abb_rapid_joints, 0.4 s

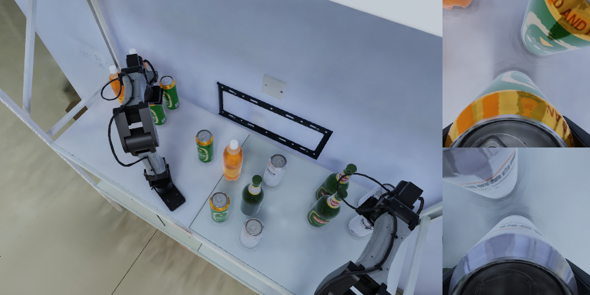R joints 7 113 99 -56 3 7, 455 -262 133, 35 -1 -94, -2 -100 0, 66. L joints 64 84 67 -54 7 15, 157 593 136, 24 24 -94, 74 -67 2, 66. Camera -83 -144 1029, 31 38 -87, 78 -63 0
T_ROB_R: MoveAbsJ [7.1,112.6,98.9,-56.2,3.0,7.4], vmax, fine, tool0;
T_ROB_R: g_MoveTo 66.4;
T_ROB_L: MoveAbsJ [64.2,84.2,67.1,-53.7,6.6,15.0], vmax, fine, tool0;
T_ROB_L: g_MoveTo 66.2;

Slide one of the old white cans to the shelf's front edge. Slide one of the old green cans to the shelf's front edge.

T_ROB_R: MoveAbsJ [4.3,99.3,84.0,-52.1,1.1,3.5], vmax, fine, tool0;
T_ROB_R: g_MoveTo 26.0;
T_ROB_L: MoveAbsJ [72.2,74.3,59.6,-56.4,4.4,12.0], vmax, fine, tool0;
T_ROB_L: g_MoveTo 24.5;
